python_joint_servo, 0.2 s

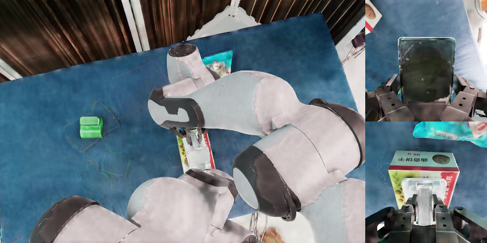R joints 12 56 6 -98 3 125 -32, 469 -65 86, -51 -1 -86, 2 -100 0, 19. L joints -28 37 -19 -143 84 131 -55, 279 56 125, 38 48 -79, -87 49 -12, 73. Camera 252 17 1245, 23 -5 -97, -21 -98 0
right.servo_j([0.212, 0.976, 0.113, -1.717, 0.059, 2.178, -0.555])
right.gripper.move(0.019)
left.servo_j([-0.492, 0.645, -0.332, -2.495, 1.461, 2.282, -0.962])
left.gripper.move(0.073)

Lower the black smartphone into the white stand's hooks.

right.gripper.move(0.000)
left.servo_j([-0.491, 0.670, -0.360, -2.473, 1.753, 2.165, -0.779])
left.gripper.move(0.033)
